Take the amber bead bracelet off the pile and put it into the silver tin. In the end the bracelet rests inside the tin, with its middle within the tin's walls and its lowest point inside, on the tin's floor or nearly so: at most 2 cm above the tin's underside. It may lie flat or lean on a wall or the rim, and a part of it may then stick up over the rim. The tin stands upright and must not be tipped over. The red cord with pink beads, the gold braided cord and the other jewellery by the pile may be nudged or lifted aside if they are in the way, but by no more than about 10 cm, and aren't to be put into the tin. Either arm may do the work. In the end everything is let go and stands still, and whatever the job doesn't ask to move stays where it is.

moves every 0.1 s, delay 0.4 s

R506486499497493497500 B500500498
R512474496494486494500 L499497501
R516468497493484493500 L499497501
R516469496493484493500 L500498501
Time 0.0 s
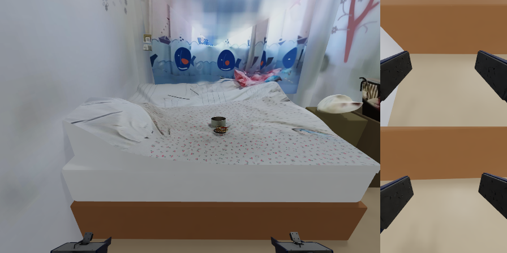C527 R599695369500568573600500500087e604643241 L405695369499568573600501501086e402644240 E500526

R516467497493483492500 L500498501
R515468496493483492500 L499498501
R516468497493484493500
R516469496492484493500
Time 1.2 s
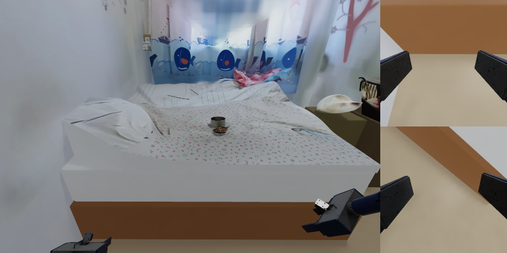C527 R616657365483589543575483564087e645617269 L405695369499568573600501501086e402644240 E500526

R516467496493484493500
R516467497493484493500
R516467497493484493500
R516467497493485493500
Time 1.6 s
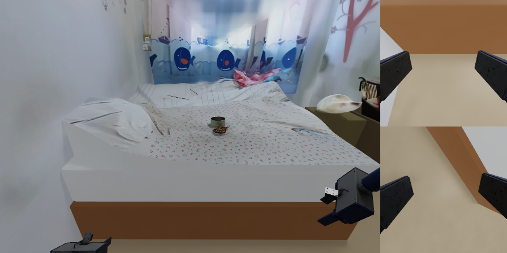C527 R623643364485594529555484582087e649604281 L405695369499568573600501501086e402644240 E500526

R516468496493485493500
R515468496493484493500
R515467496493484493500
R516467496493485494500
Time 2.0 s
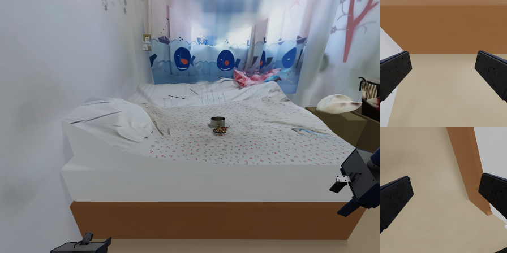C527 R630629362490598516532488594087e649589291 L405695369499568573600501501086e402644240 E500526

R510481498496492497500
R502495499
hold
hold
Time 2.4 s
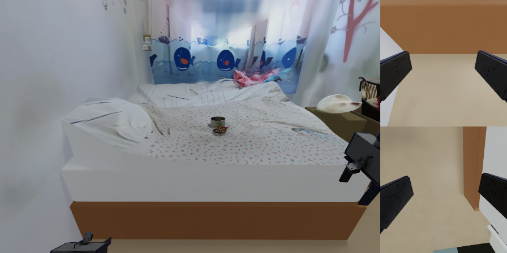C527 R636616361498600504507496600087e646576298 L405695369499568573600501501086e402644240 E500526

hold
hold
hold
B503496505
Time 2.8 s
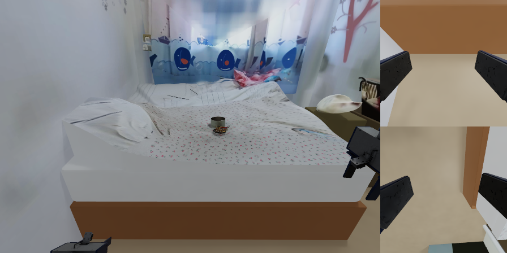C527 R638612361500600502503498600087e645572300 L405695369499568573600501501086e402644240 E500526

B507492511
B510489515
B513486517
B513486519
B513485519
B513485519
B513485519
B513485518
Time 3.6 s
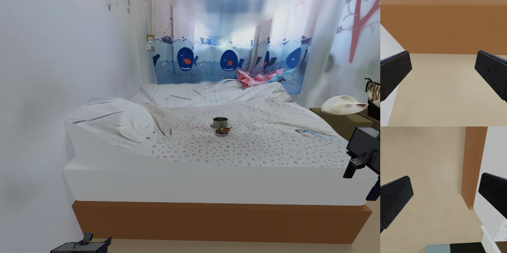C526 R636610360500600502503498600087e644569299 L404693367498568573600501501086e402641238 E500526

B513486519
B513486519
B513486519
B513485519
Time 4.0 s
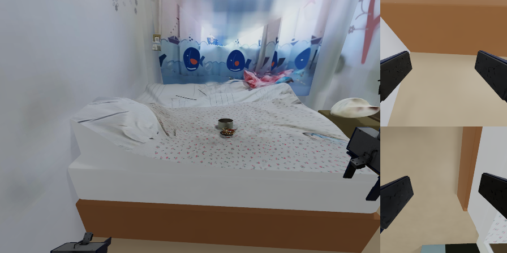C527 R640609361500600502502498600087e648569300 L408692368498568573600501502086e406640239 E500526

B513485518
B513485518
B513485519
B513485519
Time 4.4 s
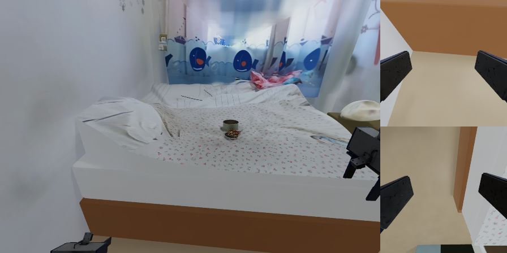C526 R636611362500600502503498600087e644571301 L404694372499568573600501501086e401642243 E500526

B513485519
B513485519
B513485519
B513485518
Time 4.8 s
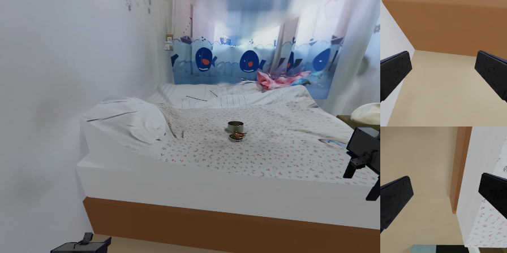C526 R633610361500600502503498600087e640569300 L401692370499568573600501501086e398641241 E500526

B513486518
B513486519
B513486519
B512485519
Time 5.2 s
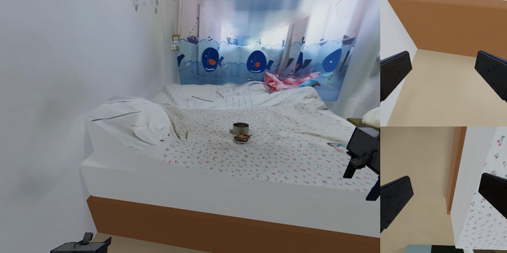C526 R634611358500600502503498600087e641570297 L401694368499568573600501501086e398642239 E500526

B512485519
B512485519
B513485518
B513485518
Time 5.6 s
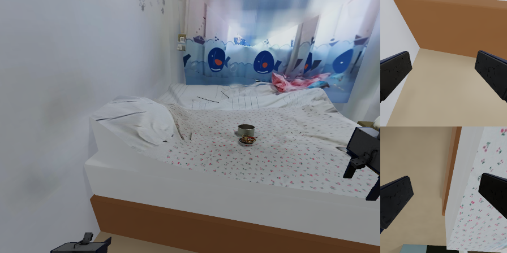C526 R634610361500600502503498600087e642570300 L402693369498568573600501501086e399641240 E500526

B513485519
B513485519
B513485519
B513485519
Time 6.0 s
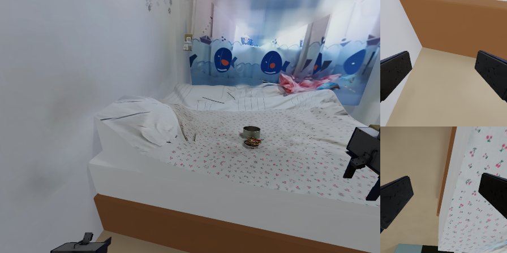C526 R640609366500600502502498600087e648569305 L408692372498568573600501502086e406640243 E500526

B513485519
B513485518
B512485518
B512485518
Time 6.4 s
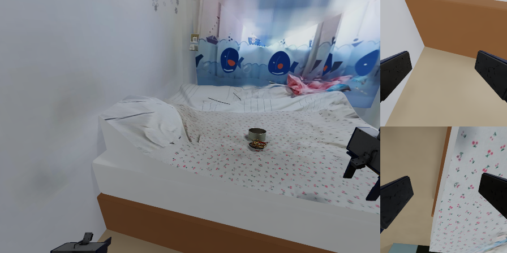C526 R637612359500600502504498600087e644571298 L405695370499568573600501500086e401643241 E500526

B512486519
B513486519
B513486519
B513485519
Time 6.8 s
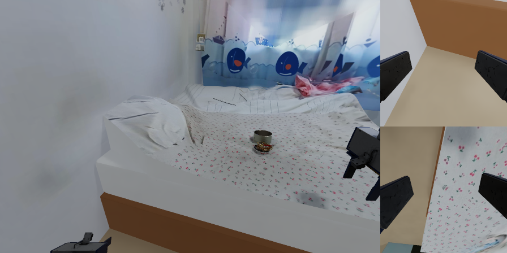C526 R637609358500600502503498600087e644569297 L405692367499568573600501501086e402640238 E500526

B513485519
B512485519
B512485519
B512485518
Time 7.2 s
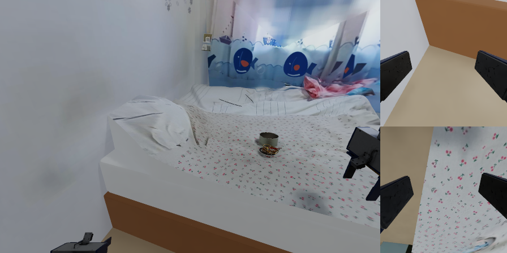C526 R635608358500600502503498600087e642568297 L403691366498568573600501501086e400639237 E500526

B513485518
B513485518
B513485519
B513485519
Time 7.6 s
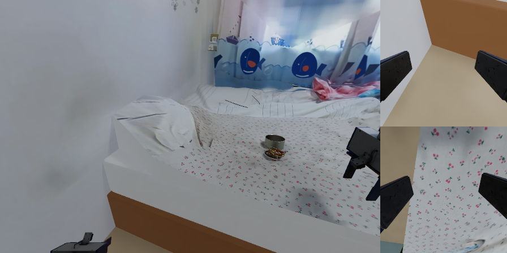C526 R637607361500600502502498600087e645567301 L405690368498568573600501502086e403638239 E500526

B512485519
B512485519
B512485519
B512485519
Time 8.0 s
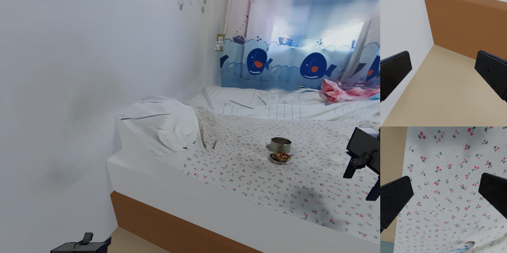C526 R636610360500600502503498600087e643570299 L403693368498568573600501501086e401641239 E500526

B513485519
B513485518
B513485518
B512485518
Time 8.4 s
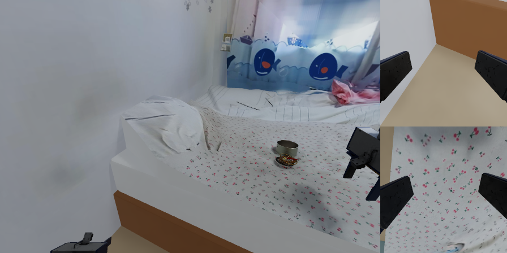C526 R634610361500600502503498600087e641570300 L402693371499568573600501501086e399641241 E500526

B512485519
B512485519
B512485519
B512485519
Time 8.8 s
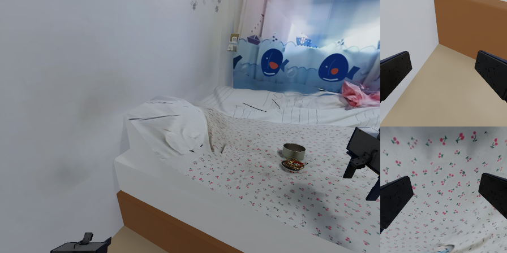C527 R632611357500600502503498600087e639570296 L400694365499568573600501501086e397642236 E500526

B512485519
B512485518
B513485518
B513485518
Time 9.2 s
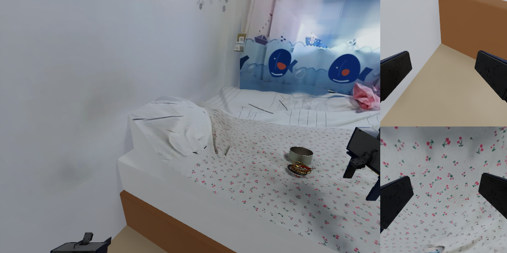C526 R632612360500600502502498600087e640572299 L400695367498568573600501502086e398643238 E500526

B513485519
B512485519
B512486519
B512486519
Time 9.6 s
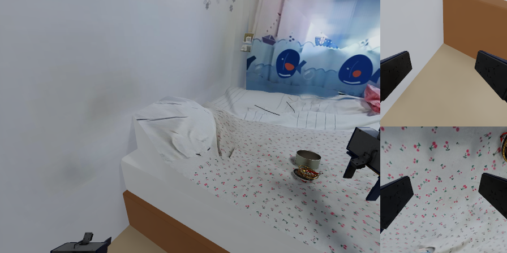C526 R633611363500600502503498600087e640570302 L401693370498568573600501501086e398642241 E500526

B512486519
B512485519
B512485519
B512485518
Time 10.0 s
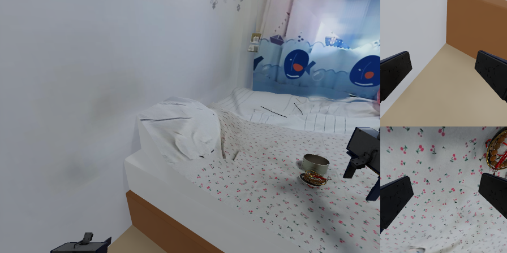C526 R636611359500600502503498600087e643571298 L404694368499568573600501501086e401642239 E500526

B512485518
B512485518
B512485519
B512485519
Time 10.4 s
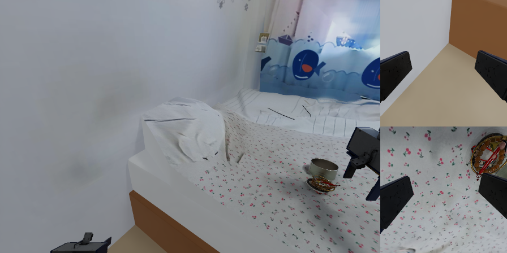C525 R633610363500600502503498600087e641569302 L401693371498568573600501501086e399641242 E500526

B512485519
B512485519
B512485519
B512485519
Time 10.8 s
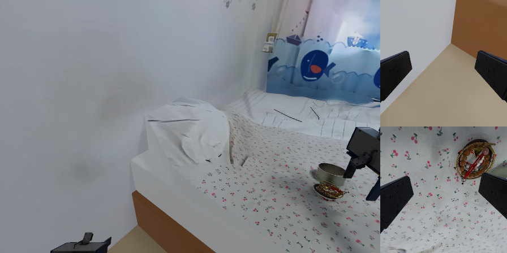C526 R636608360500600502503498600087e643567299 L403691368499568573600501501086e401639239 E500526

B512485519
B509489513
B505492508
hold
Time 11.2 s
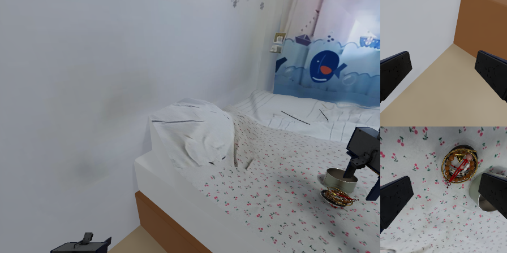C527 R634611361500600502502498600087e642570300 L402693368498568573600501502086e400642238 E500526

hold
hold
hold
hold
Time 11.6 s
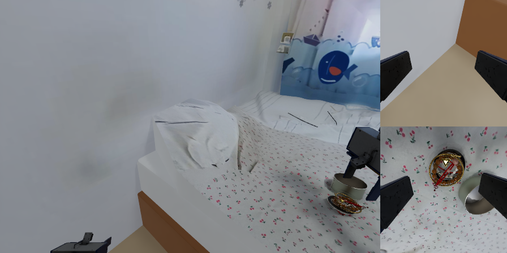C526 R634611360500600502503498600087e641570299 L401693369499568573600501501086e398642240 E500526

R501505504500500500460
R501510507500499500460
R500511508499499499460
R500511508499499499463
R500512508500499500479
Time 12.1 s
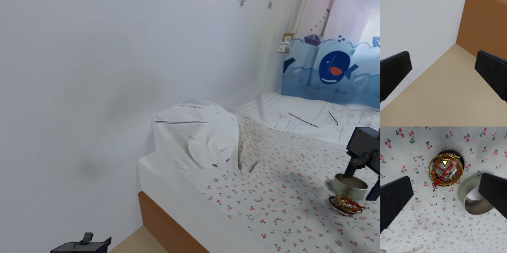C526 R634611360500600502504498600076e641570299 L402693370499568573600501501086e398642240 E500526

R500511508500500500493
R500510508
R500508506
R500507503500499500500
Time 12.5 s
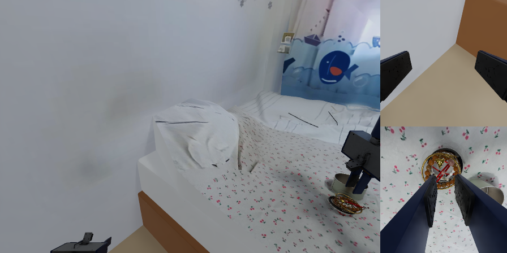C526 R634615363500600501502499600020e639571301 L402693370499568573600501501086e398642240 E500526

R500508502
R500509503
R500508503
R500507502
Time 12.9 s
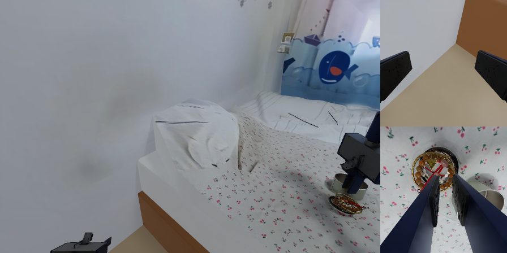C526 R634619366500600500502500600016e637571302 L402693370499568573600501501086e398642240 E500526

R500506501
R500505501
R500505502
R500505502
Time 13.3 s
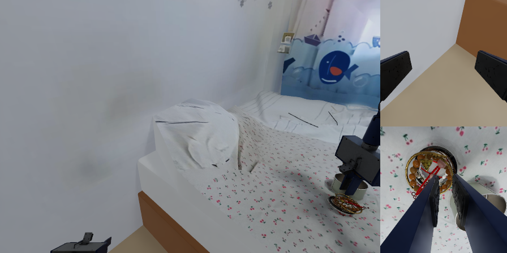C526 R634622367500600501501499600016e637573302 L402693370499568573600501501086e398642240 E500526

R500504501
R500504501
R500505502
R500505502
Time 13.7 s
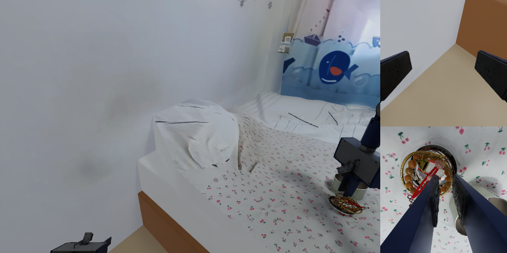C526 R634625368500600501501499600016e637573302 L402693370499568573600501501086e398642240 E500526

R500504501
R500504501
R501505501
R500505502500499500500
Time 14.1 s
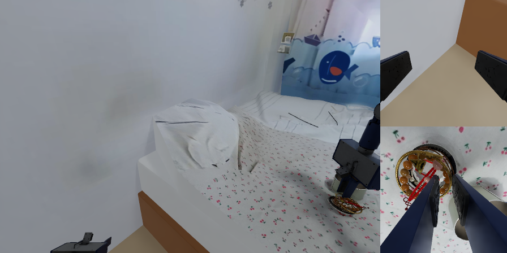C526 R634627368500600500501500600016e636574302 L402693370499568573600501501086e398642240 E500526

R500503501
hold
hold
hold
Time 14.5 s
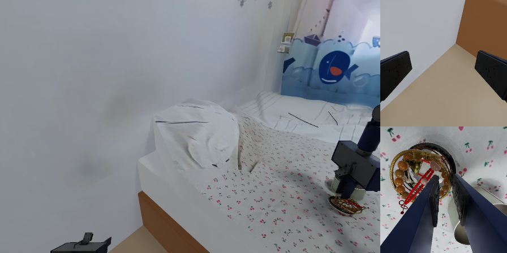C526 R634628369500600500501500600016e636575302 L402693370499568573600501501086e398642240 E500526

R500500501500500500490
R500500502500500500491
hold
hold
hold
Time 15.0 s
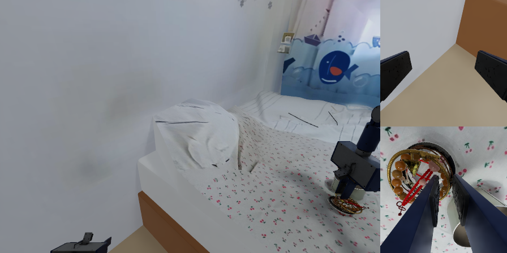C526 R634629369500600500501500600012e636575302 L402693370499568573600501501086e398642240 E500526

hold
R502498499
R503496498
R506496494
R509496491
R508497493
R507496493
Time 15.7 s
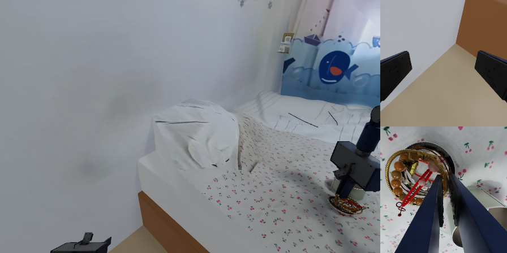C526 R634629369500600500500500600007e636575302 L402693370499568573600501501086e398642240 E500526

R508495491
R509494490
R508494489
R506495492
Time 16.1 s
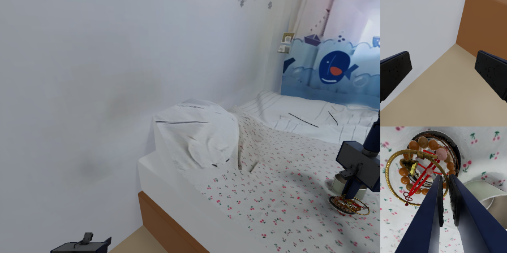C526 R637627367501600500500500600007e638575300 L402693370499568573600501501086e398642240 E500526

R506497492500507500500
R507498491500513500500
R508499489500515500500
R508500489500517500500
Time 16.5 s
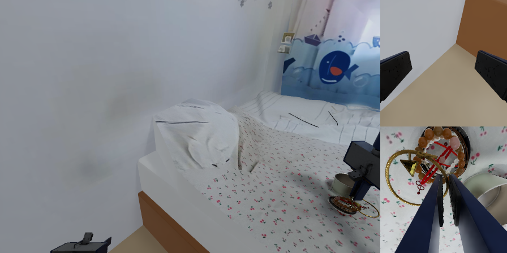C526 R640625363501600500500500600007e642575297 L402693370499568573600501501086e398642240 E500526

R509501489500517500500
R509501489500517500500
R509501488500517500500
R508501488500517500500
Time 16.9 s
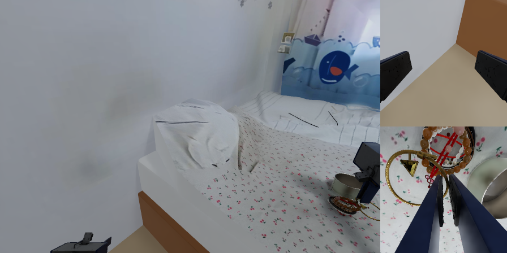C526 R643624359501600501519499598007e645576295 L402693370499568573600501501086e398642240 E500526

R508501489500517500500
R507501490500517500500
R504501494499510500500
R504502495499510500500
